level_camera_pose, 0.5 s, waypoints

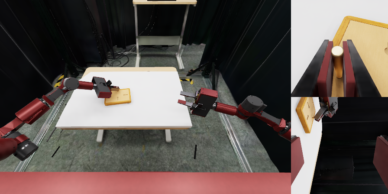R 190 494 438, -94 0 34, 0 -100 1, 57. L -192 599 611, 74 53 41, 48 0 -88, 7. Base. Head 0 48. Camera 648, 0 74 67, 100 0 0
R547623359406500534500400501057 L452650403574553541548500412007 B500500500 E500500

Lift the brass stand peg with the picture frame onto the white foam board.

R548623359406500535501400502058 L452650403575552541548500412000
